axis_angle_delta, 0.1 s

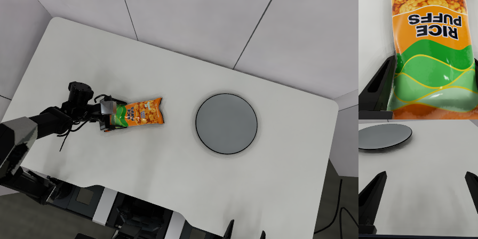R 117 -343 84, 100 -1 -6, -2 -100 -5, 96. L 337 171 16, 32 -71 -63, -92 -40 -1, 84. Camera 236 -80 844, 18 6 -98, 33 -95 0

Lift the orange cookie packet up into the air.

left rotation: -0.43 0.63 0.64 0.2; gripper: 7.5
